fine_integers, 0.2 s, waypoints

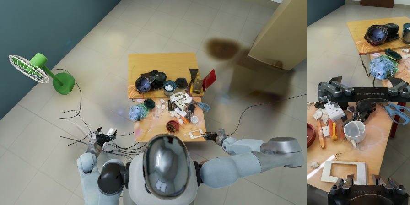R 295 -379 33, 45 29 -84, 33 -93 -14, 41. L 301 335 244, 78 -20 -59, -25 -97 0, 104. Camera 4 32 1358, 40 -1 -92, -2 -100 0
29536,-37926,3321,-27838,-4230,-7526,4059,30058,33462,24430,26755,-3380,13679,10360

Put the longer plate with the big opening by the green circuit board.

29705,-37525,6549,-27765,-4167,-7612,4064,30058,33462,24430,26755,-3380,13679,10360
